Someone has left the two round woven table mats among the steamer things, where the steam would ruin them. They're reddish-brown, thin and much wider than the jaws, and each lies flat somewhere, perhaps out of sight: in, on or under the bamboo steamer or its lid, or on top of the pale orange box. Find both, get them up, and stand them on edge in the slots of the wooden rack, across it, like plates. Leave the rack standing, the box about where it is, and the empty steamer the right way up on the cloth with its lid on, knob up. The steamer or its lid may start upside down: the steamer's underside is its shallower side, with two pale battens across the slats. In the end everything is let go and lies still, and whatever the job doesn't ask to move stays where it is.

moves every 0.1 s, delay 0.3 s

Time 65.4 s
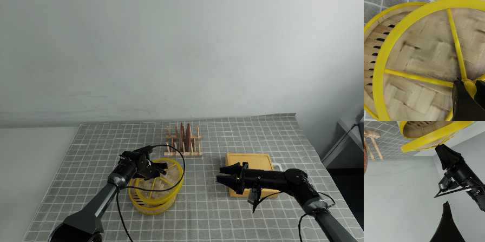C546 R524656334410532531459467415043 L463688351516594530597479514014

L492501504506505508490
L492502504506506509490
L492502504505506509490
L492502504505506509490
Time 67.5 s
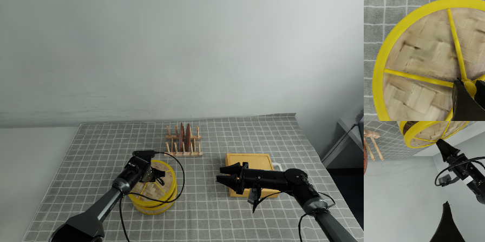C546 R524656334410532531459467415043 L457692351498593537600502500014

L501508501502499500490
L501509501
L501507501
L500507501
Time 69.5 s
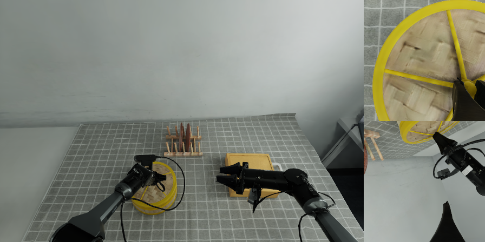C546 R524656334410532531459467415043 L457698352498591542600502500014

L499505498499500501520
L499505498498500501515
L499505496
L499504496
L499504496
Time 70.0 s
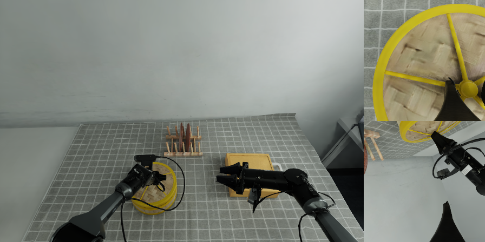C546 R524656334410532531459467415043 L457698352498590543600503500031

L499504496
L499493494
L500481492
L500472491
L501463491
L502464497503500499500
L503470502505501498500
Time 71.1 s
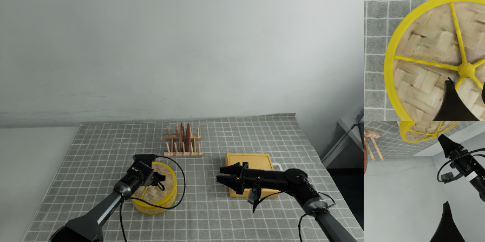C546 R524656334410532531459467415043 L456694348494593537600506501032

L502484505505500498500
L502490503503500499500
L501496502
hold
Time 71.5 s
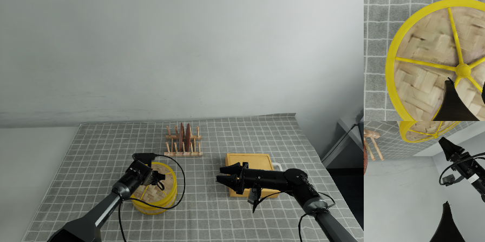C546 R524656334410532531459467415043 L457691348495592539600505501032

hold
hold
hold
hold
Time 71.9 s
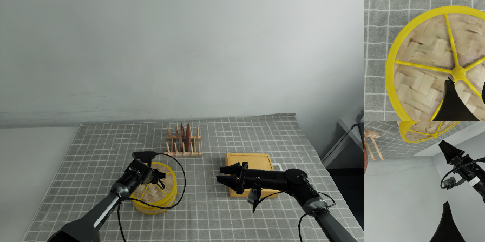C546 R524656334410532531459467415043 L457689349496591541600504500032

hold
hold
hold
hold
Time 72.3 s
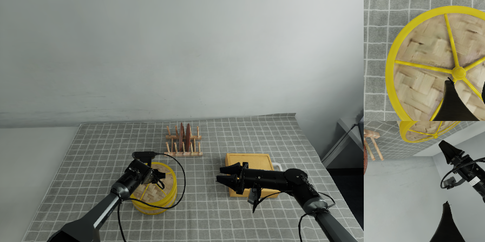C546 R524656334410532531459467415043 L457689349496591541600504500032

hold
hold
hold
hold
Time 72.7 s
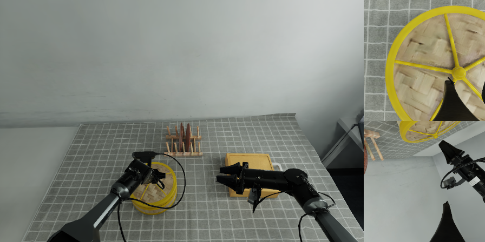C546 R524656334410532531459467415043 L457689349496591541600504500032

done
